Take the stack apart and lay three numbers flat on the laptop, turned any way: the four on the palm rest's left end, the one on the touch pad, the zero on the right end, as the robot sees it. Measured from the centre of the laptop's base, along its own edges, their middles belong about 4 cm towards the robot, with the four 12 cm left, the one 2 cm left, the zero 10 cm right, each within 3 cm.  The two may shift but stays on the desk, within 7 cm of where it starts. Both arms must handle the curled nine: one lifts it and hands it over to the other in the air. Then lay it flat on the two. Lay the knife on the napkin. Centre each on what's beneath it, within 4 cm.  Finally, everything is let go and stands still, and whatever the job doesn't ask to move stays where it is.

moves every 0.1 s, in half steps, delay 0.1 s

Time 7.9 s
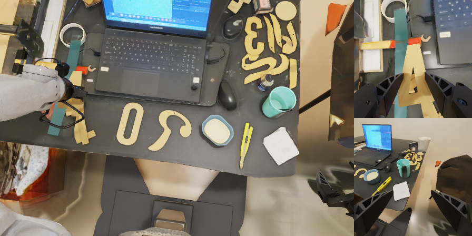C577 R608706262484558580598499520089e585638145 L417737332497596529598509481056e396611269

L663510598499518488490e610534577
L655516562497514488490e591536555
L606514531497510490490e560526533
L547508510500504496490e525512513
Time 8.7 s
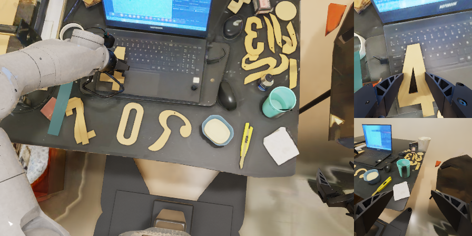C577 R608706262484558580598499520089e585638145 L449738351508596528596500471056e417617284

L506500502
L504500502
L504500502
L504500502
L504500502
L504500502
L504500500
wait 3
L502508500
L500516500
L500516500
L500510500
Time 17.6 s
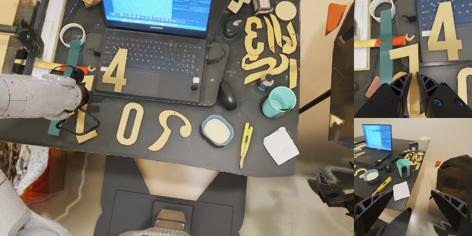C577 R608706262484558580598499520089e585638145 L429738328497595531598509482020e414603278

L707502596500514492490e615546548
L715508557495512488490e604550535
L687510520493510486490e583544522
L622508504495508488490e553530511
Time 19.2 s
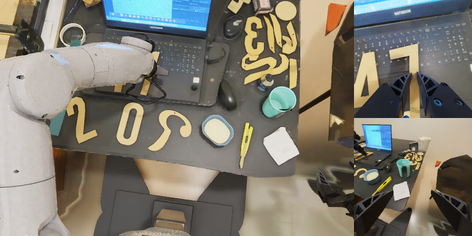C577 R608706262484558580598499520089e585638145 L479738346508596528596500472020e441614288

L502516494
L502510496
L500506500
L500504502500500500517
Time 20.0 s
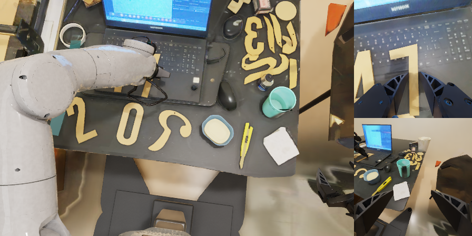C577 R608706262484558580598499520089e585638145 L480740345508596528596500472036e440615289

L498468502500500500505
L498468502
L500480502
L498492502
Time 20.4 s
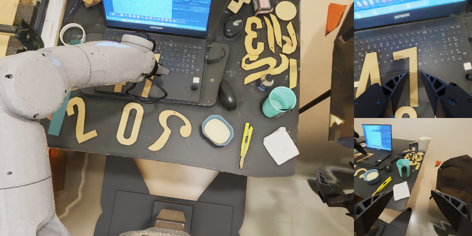C577 R608706262484558580598499520089e585638145 L480735345508596528596500472041e439612288

hold
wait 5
L492502494e494498498
L471508481500498502500e482494497
L446514465502498506500e468488494
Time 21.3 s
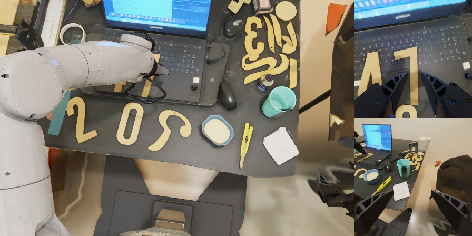C577 R608706262484558580598499520089e585638145 L478734344508596528596500472041e437610287

L427518446502498508500e453484490
L420518426500496506500e443482485
L423514410e437480481
L435510397e437482477
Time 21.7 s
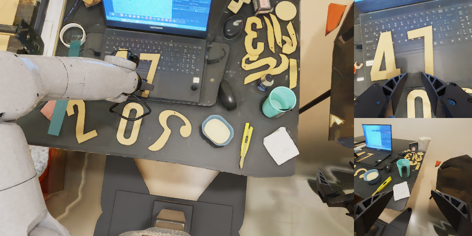C577 R608706262484558580598499520089e585638145 L464737332503595530596505474041e428608285

L448504392498496498500e439484475
L467498396498494494500e443488475
L481494407498496494500e451492476
L490492426498496494500e463494480
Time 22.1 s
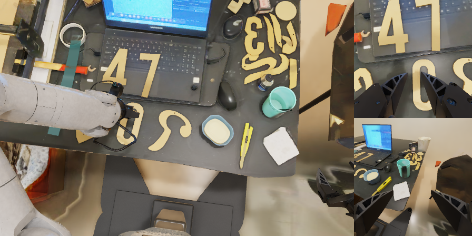C577 R608706262484558580598499520089e585638145 L455738311505596529597502476041e416605281

L496494456e477496487
L497498484e490498495
hold
hold
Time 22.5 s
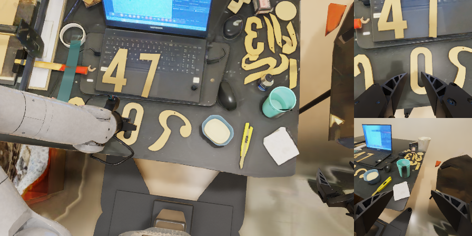C577 R608706262484558580598499520089e585638145 L455737303506596528597500478041e412604278

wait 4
L500512500
L500524500
L500530500
L502530500
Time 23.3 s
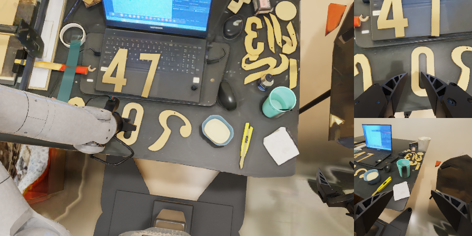C577 R608706262484558580598499520089e585638145 L454739303506596529598500478041e412606279

L504530500
L504532498
L504532498
L502518498
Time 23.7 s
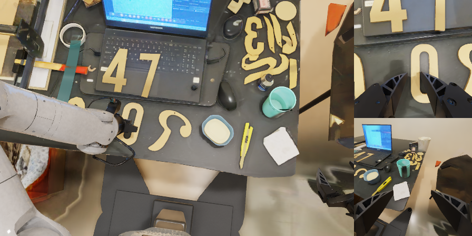C577 R608706262484558580598499520089e585638145 L454746303506596529598500478041e414611282

L504512500
L504514502
L504512500
L504506500e518496507
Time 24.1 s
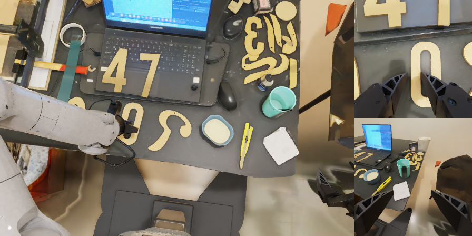C577 R608706262484558580598499520089e585638145 L454749303506596529598501478041e415614283

L504502502500502498460e518494505
L500502502500502500460
L500500500500500500475
L500500498500500500480
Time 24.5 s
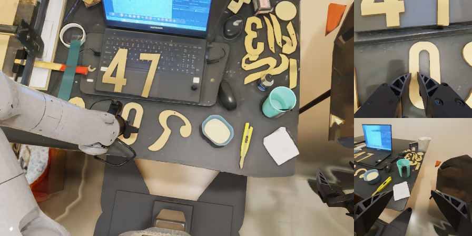C577 R608706262484558580598499520089e585638145 L455749303507596529597500478022e417613284

L500502500500500500480
L500502498500500500480
L500488498
L500476498
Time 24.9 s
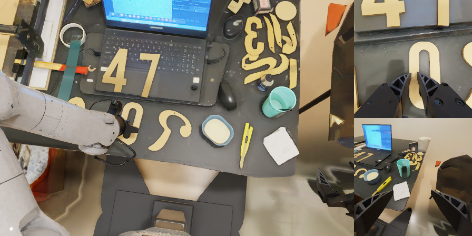C577 R608706262484558580598499520089e585638145 L455749303507595529597500478022e417613284

L500470502
L500470502
L500470502
L500470502
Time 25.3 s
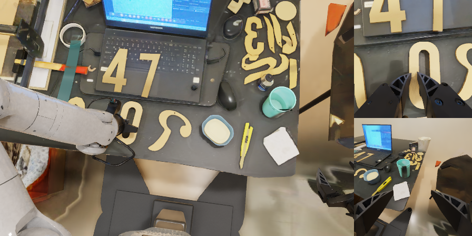C577 R608706262484558580598499520089e585638145 L455744303507595529597500478022e415609282

L500468502
L500468502
L500468504
L500470502
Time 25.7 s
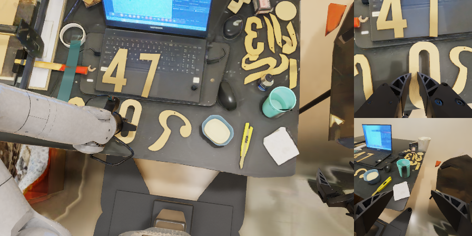C577 R608706262484558580598499520089e585638145 L455738303507596529597500478022e414604279

L500482502
L500494502
hold
hold
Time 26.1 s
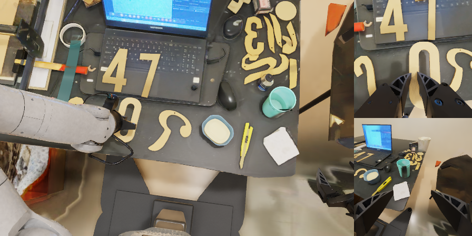C577 R608706262484558580598499520089e585638145 L455735303507595529597500478022e413601278

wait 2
L500500508500502502490e506500502
L504504530500502504490e516504509
L513508561502502508490e533512520
L530510583504504508490e547520528
L549512596504506508490e560526531
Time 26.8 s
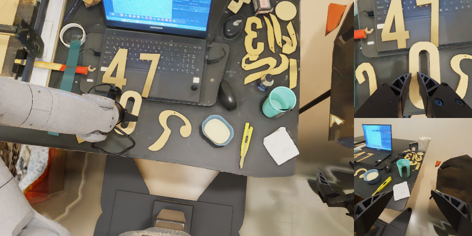C577 R608706262484558580598499520089e585638145 L456736312503596529597504477022e418603280

L569512601504504506490e568534533
L591508595e572540530
L608508581500504498490e573544526
L620506566500504494490e571546520
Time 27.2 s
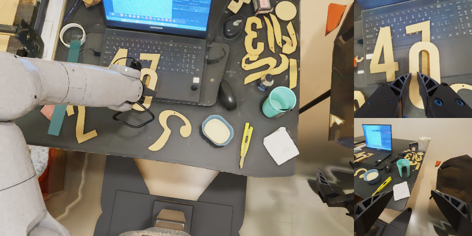C577 R608706262484558580598499520089e585638145 L470737332501595531597507475022e430609286

L619504548498504492490e565544515
L608504529495502490490e557540509
L585502518496500492490e542532506
L554502507e526520503
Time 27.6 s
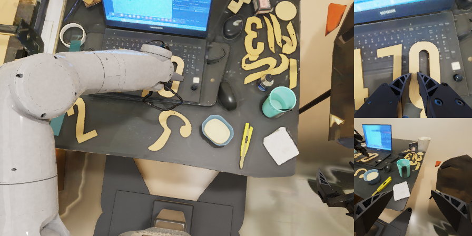C577 R608706262484558580598499520089e585638145 L491737342506596529597502474022e442617289

L524502501e512508501
L508504498
L504502498
L504502498
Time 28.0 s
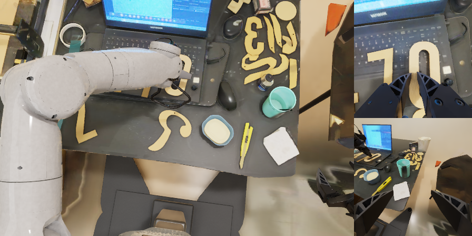C577 R608706262484558580598499520089e585638145 L496737342507596528597501474022e445619289

L504502498
L504502498
L504502498
L504502498
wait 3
L502508500
L500516500
L500520498
L498514500
L498508500
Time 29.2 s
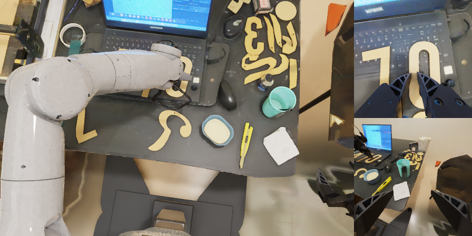C577 R608706262484558580598499520089e585638145 L497740342507596528597500474022e446621290

L498506502
L498504502502500498517
L498502500500500500517
L494490498500500500513
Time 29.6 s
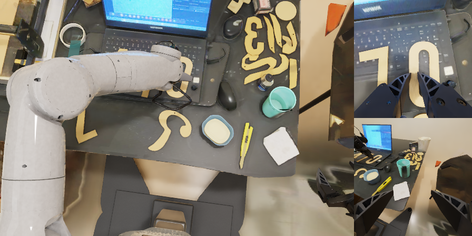C577 R608706262484558580598499520089e585638145 L497741342508596528596500474030e446621290

L496476502
L496468504500500500510
L498466504500500500510
L498468504502500500505
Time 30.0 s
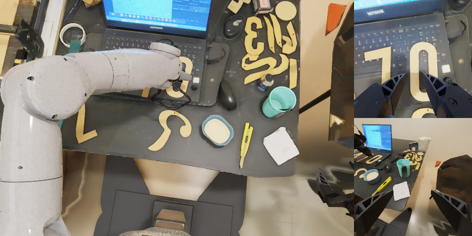C577 R608706262484558580598499520089e585638145 L497737342508596528596500473044e445619289

L498480504
L498490502
L498498500
hold
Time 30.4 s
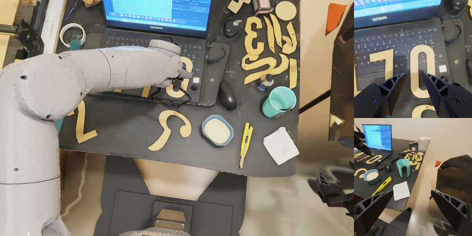C577 R608706262484558580598499520089e585638145 L497734342508596528596500473047e444616289

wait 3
L492498504e498498500
L474502509506502504500e492496498
L449506515512508509500e482492499
L427508514517512513500e472488497
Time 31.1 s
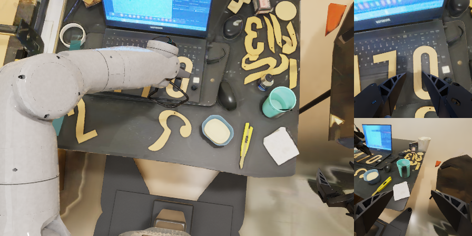C577 R608706262484558580598499520089e585638145 L495734343508595530596501473047e443616289

L413508514519516513500e466484496
L406508507521520513500e460482494
L406506495521524513500e453480490
L415508476516530509500e449478489
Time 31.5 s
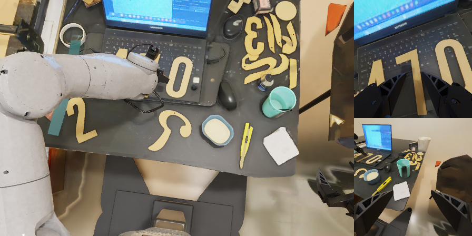C577 R608706262484558580598499520089e585638145 L476736346504589545590517460047e435613288

L426506458512532503500e447478485
L439506437508532500500e445478483
L456504416506534494500e445480481
L475502399501534488500e447482479
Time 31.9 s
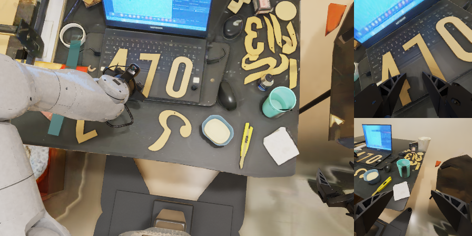C577 R608706262484558580598499520089e585638145 L464737336516584552577523440047e425609285

L490500384495530484500e449484477
L506492382493528480500e453486476
L518484383493524478500e459488478
L523478393493520478500e465490480
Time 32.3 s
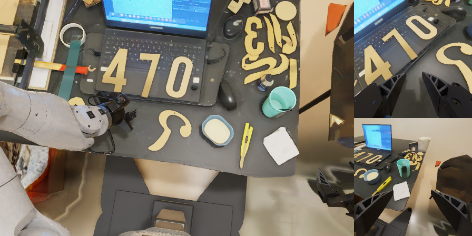C577 R608706262484558580598499520089e585638145 L464736313538581544563512423047e415606281

L523478407493516478500e471492483
L519480431493512484500e477496487
L510488459496506492500e486496491
L503494486e494498496
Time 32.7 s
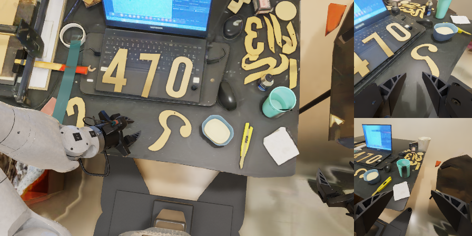C577 R608706262484558580598499520089e585638145 L469731296553577535555501416047e410605278

hold
hold
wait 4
R496502504498498500500e506498504
R487508513494492498500e521496515
